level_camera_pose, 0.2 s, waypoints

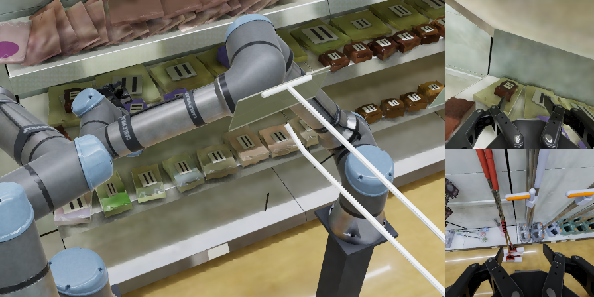R -202 752 278, 19 87 -45, -92 0 -39, 87. L -352 979 1247, -44 24 87, 82 -29 49, 88. Camera 1080, 0 69 73, 100 0 0
R449688320519587455408500461087 L412745562456524587582471549088

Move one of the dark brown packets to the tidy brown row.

L397751562456532584588495548088
